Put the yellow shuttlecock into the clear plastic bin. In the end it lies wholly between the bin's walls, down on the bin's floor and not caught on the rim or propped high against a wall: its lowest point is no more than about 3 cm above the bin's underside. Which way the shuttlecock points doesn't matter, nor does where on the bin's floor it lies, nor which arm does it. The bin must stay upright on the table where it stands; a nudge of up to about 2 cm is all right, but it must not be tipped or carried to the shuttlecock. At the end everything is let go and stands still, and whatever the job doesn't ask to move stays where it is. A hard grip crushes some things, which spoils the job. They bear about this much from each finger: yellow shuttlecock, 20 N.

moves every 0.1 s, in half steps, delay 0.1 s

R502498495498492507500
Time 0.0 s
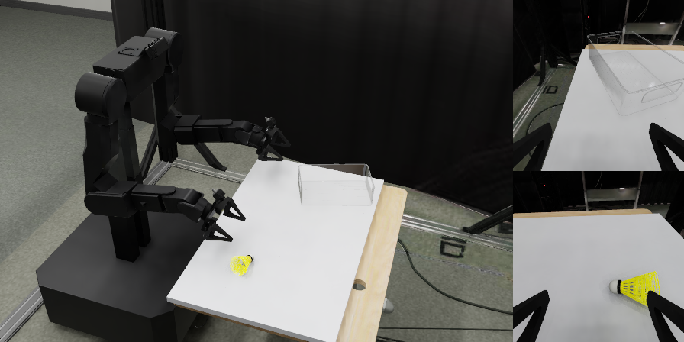C534 R486780585587536467463503407099e370778618 L528779694589535470469499405099e418778743

R503500490495484517500 L501504502
R508490476489474523493 L501504502
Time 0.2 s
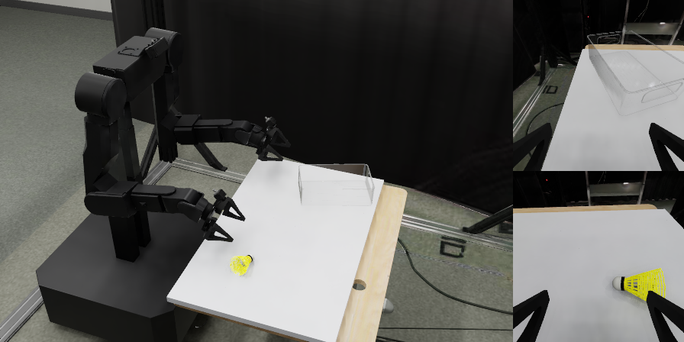C534 R486781586586542472469501405099e371777614 L528779694589535470469499405099e418778743

R511484471486468526493 L499504503
R511486471484468527492 L499504503
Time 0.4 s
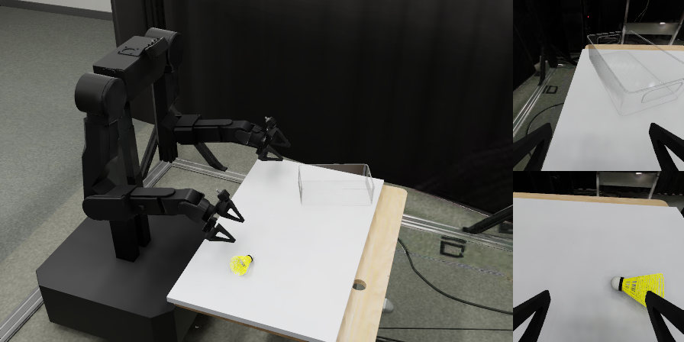C534 R487779583585550481481495402092e372775605 L528779694589535470469499405099e418778743

R508494476487468528500 L501504502
R506502476488468530493
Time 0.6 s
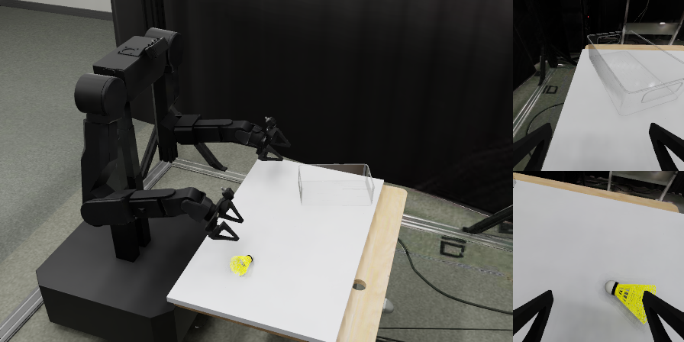C534 R488778582582555487491491401090e373772597 L528779694589535470469499405099e418778743

R507504472488468530495
R509504471488468532493
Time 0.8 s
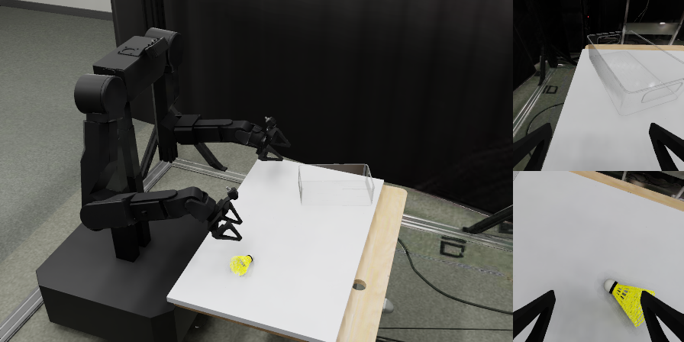C534 R489778581576565497508487401084e377767586 L528779694589535470469499405099e418778743

R507508472488468532500
R509508471488468530493
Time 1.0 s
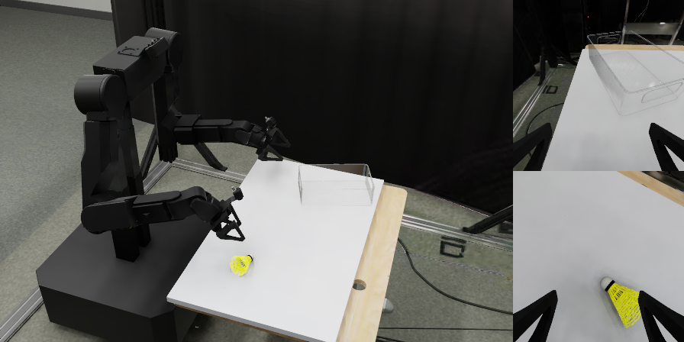C534 R489778579570572502519485403081e380763580 L528779694589535470469499405099e418778743

R506512470488470532495
R507514472489470534493
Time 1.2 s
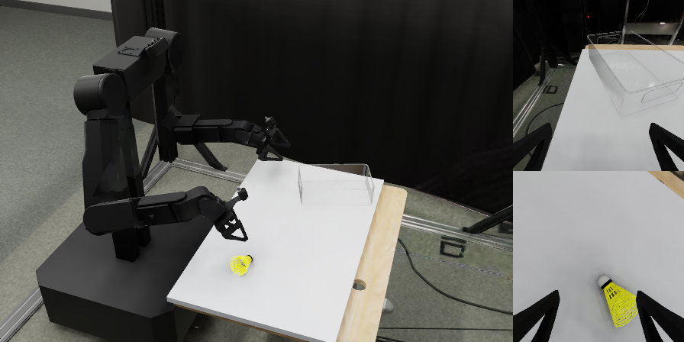C534 R490778578561579508533484407076e385758573 L528779694589535470469499405099e418778743

R506516470489470534500
R506520470489470534493
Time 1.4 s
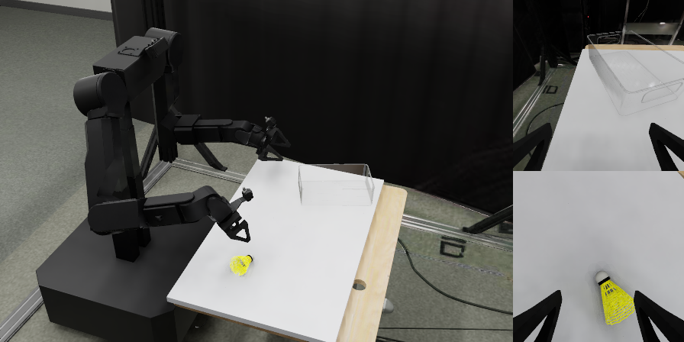C534 R491778577551585512546485413072e391753568 L528779694589535470469499405099e418778743

R505522468489472534500
R505526473489472534493e565426455
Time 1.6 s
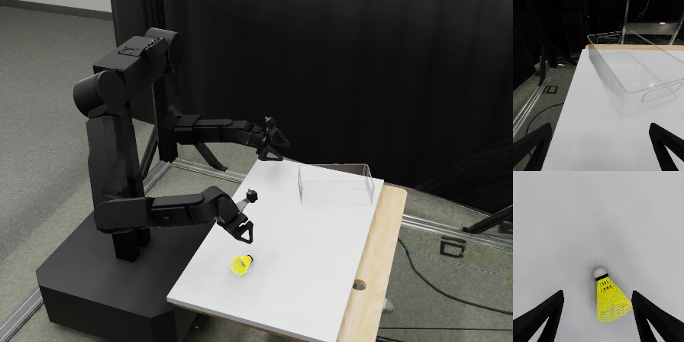C534 R491779575539591514559487420067e397747563 L528779694589535470469499405099e418778743

R504530475489472534500e568420458
R497528469488476530500
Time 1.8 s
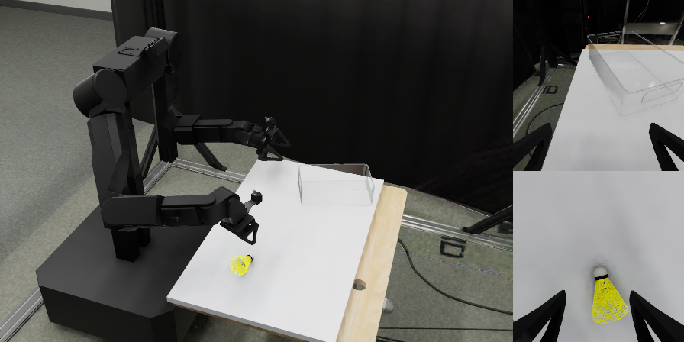C534 R492781574525596514572492431062e405739559 L528779694589535470469499405099e418778743

R498526477493486522500
R497522491498494511500
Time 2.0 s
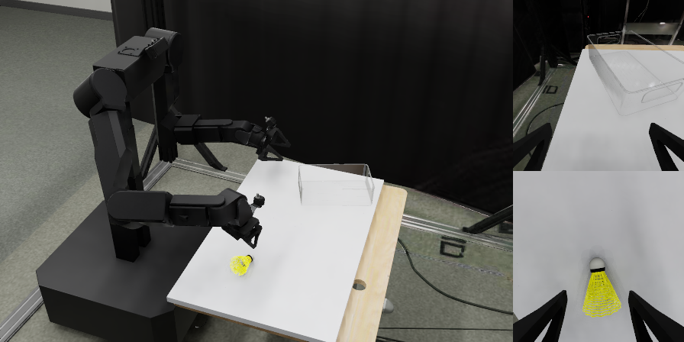C534 R492782571518598512575494434062e409735557 L528779694589535470469499405099e418778743

R498514501e511484494
R503508508e507486495
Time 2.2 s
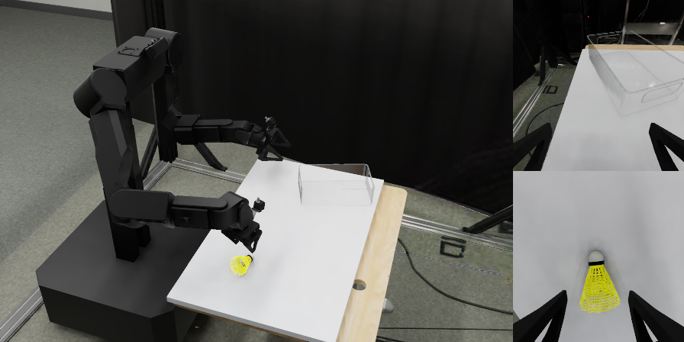C534 R492784570515598512576496436062e410734557 L528779694589535470469499405099e418778743

hold
R498502494
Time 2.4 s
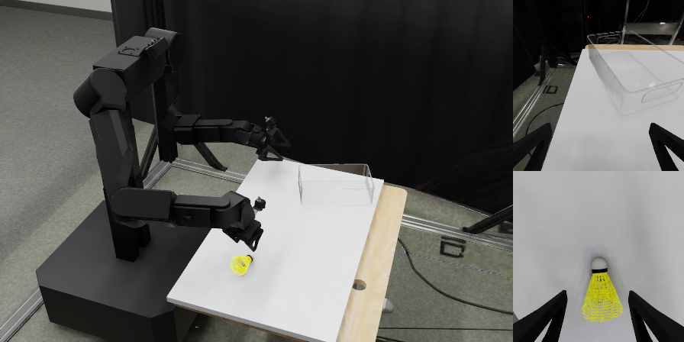C534 R492784572514598513577497437062e411733557 L528779694589535470469499405099e418778743

R498502494
R498502494
R496502495
R497502497
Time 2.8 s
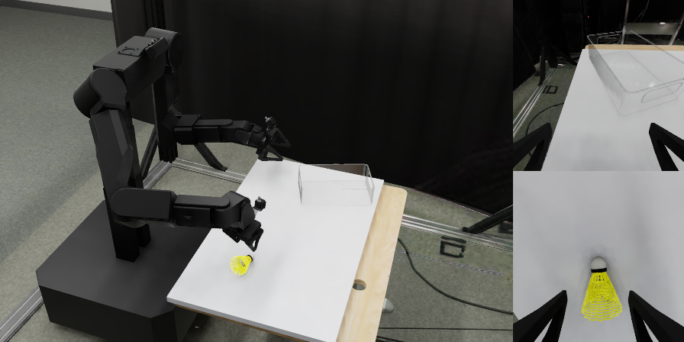C534 R492784571515598513577497436062e411732557 L528779694589535470469499405099e418778743

hold
hold
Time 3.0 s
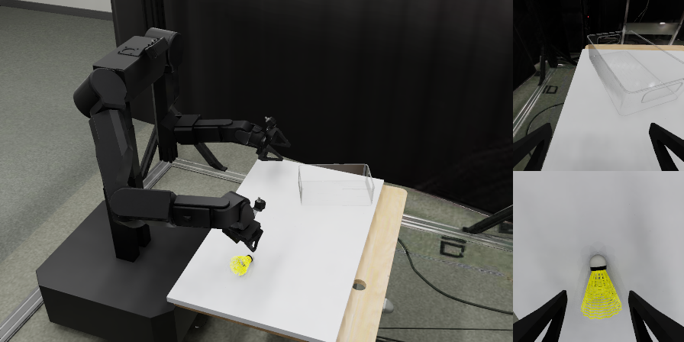C534 R492784571514598512577497436062e411732557 L528779694589535470469499405099e418778743

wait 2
R503524501501500502495
R503544501501500502495
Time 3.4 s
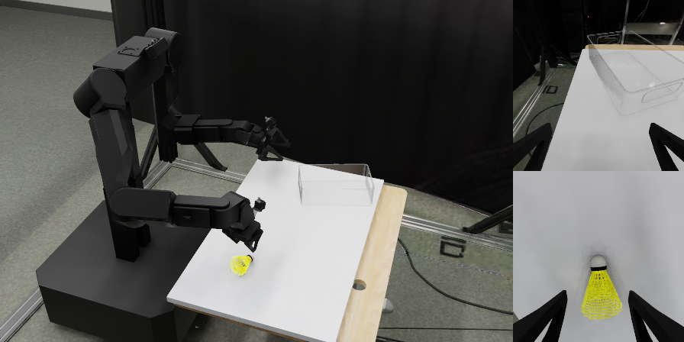C534 R492785571515598513577497436061e411732557 L528779694589535470469499405099e418778743

R501538504501500502495
R504534518503498501495e513500506
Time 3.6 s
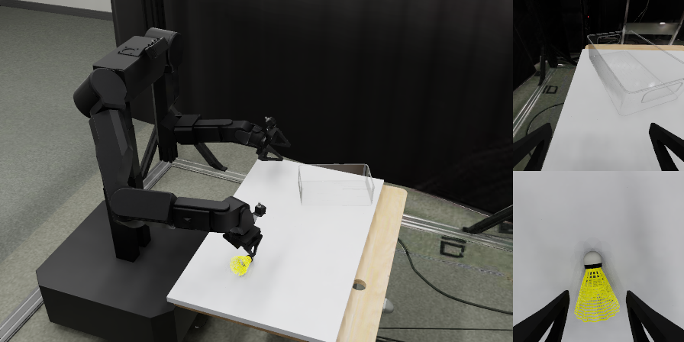C534 R492788568515598511576496435056e411732557 L528779694589535470469499405099e418778743

R505540519501496502495e515502507
R499540509498496505495
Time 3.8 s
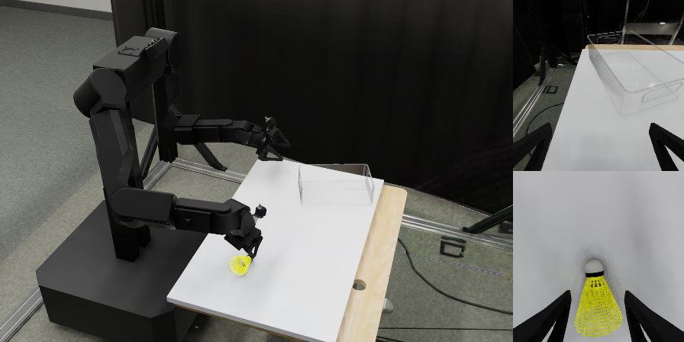C534 R492793570514598511577497436052e412733557 L528779694589535470469499405099e418778743

R508524510503500501495
R509516512
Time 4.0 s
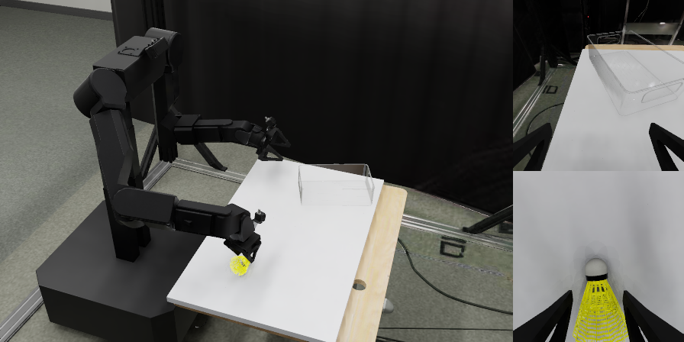C534 R492795569513598512576497435048e413733558 L528779694589535470469499405099e418778743

R507514514
R507516512
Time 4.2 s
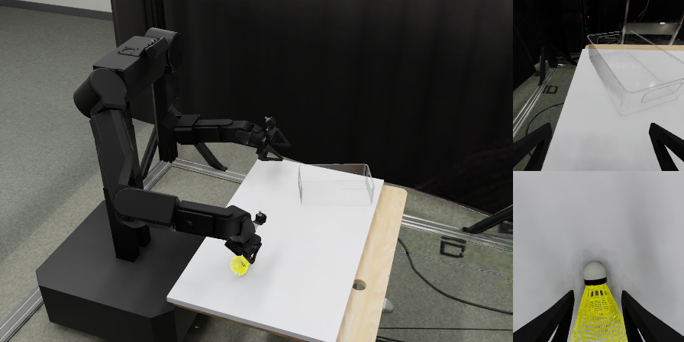C534 R492796569514598512576497435048e413733558 L528779694589535470469499405099e418778743

R507518514
R506520517
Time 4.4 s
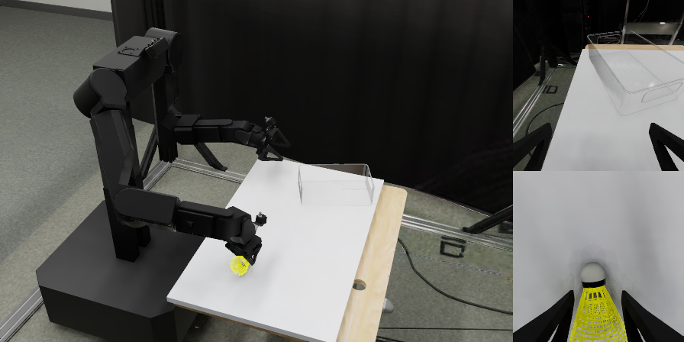C534 R493797569514598512576497435048e414734558 L528779694589535470469499405099e418778743

R506520517
R504514516
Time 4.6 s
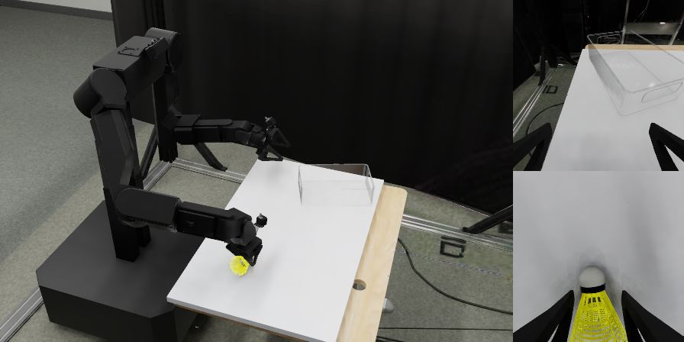C534 R493798569514598512576497435048e414734559 L528779694589535470469499405099e418778743

R503508514503498501495
R502504512502498499495
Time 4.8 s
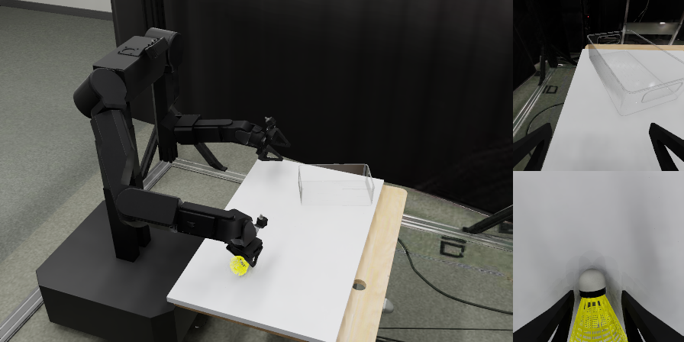C534 R493799569514598512576497435046e414734559 L528779694589535470469499405099e418778743

R502504512502498499495
R502502512500496500495
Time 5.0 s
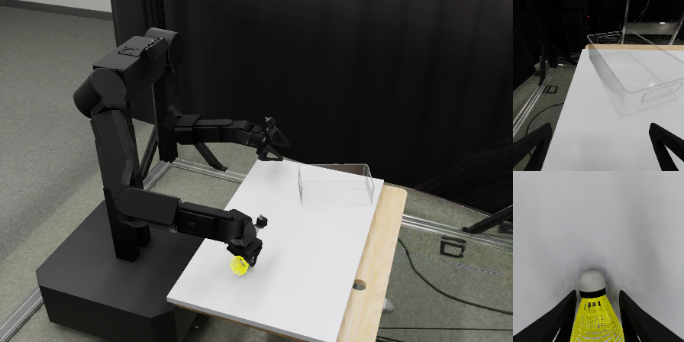C534 R493799570514598512576497435042e414734559 L528779694589535470469499405099e418778743

R504502511500498500495
R504502511500498500495
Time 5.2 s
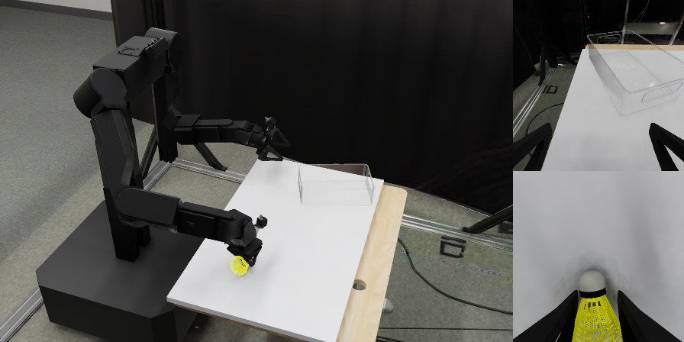C534 R493799570514598512576497435038e415734559 L528779694589535470469499405099e418778743

R503502509502498499495
R501500504500498500495
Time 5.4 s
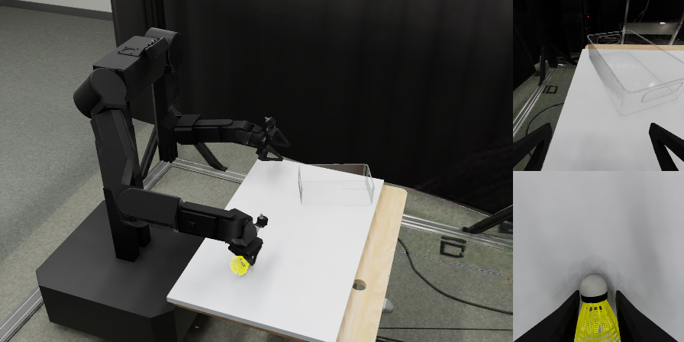C534 R494800571514598513577497436034e415734559 L528779694589535470469499405099e418778743

R500500500500500500495
R501500502500500500495
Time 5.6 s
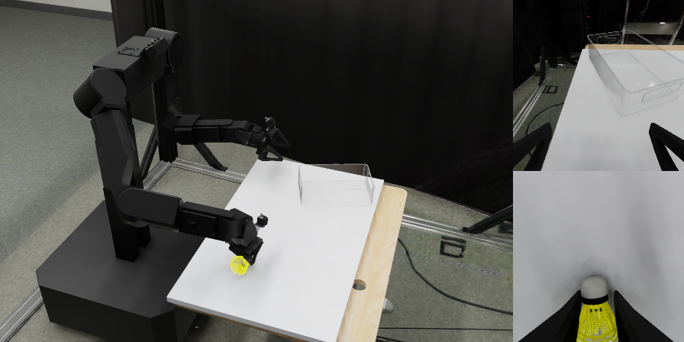C534 R494800571514598513577497436032e415734560 L528779694589535470469499405099e418778743

R500500500500500500495
R500500500500500500495
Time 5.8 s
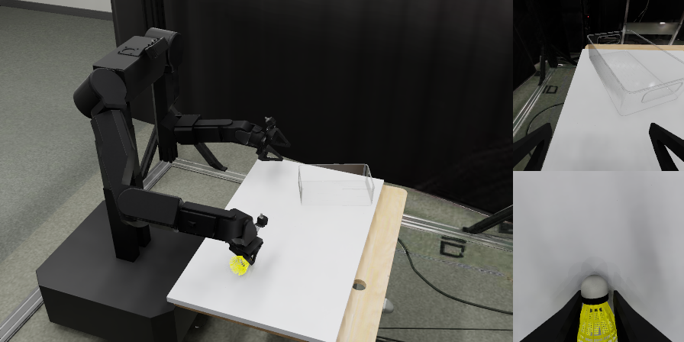C534 R494800571514598513577497436031e415734560 L528779694589535470469499405099e418778743

R500500500500500500508
hold
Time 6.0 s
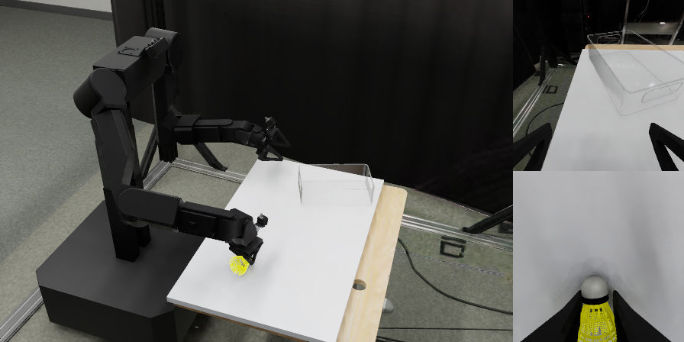C534 R494800571514598513577497436030e415734560 L528779694589535470469499405099e418778743

hold
hold
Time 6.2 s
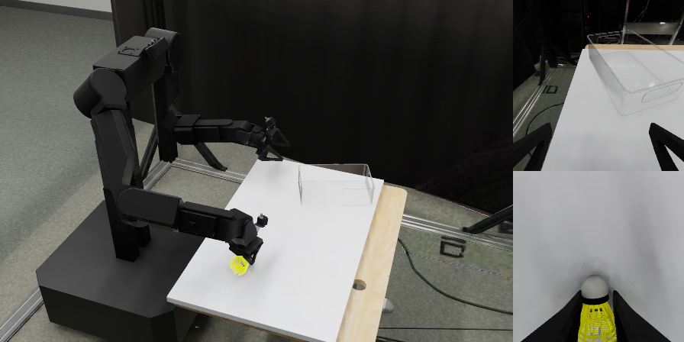C534 R494800571514598513577497436030e415734560 L528779694589535470469499405099e418778743

R505478507
R509454512
R536420540507504491500
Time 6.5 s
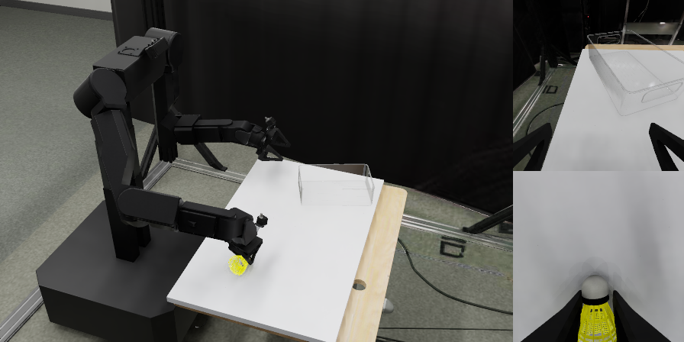C534 R493798572511599512577499436030e415734560 L528779694589535470469499405099e418778743

R557398556511510483500
R577396576513510478500
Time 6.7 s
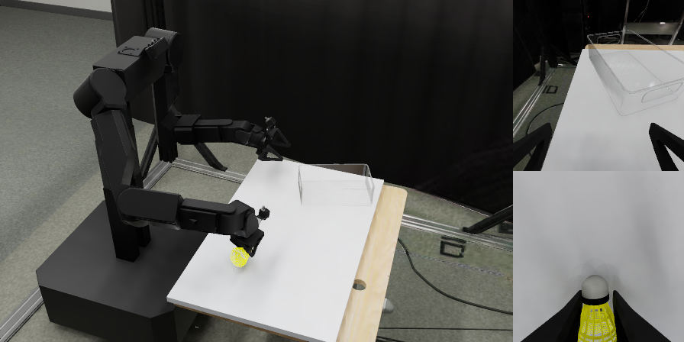C534 R496792575513598514574500433030e416734560 L528779694589535470469499405099e418778743

R584412597516508479500e545492518
R587432609517508481500e554494525
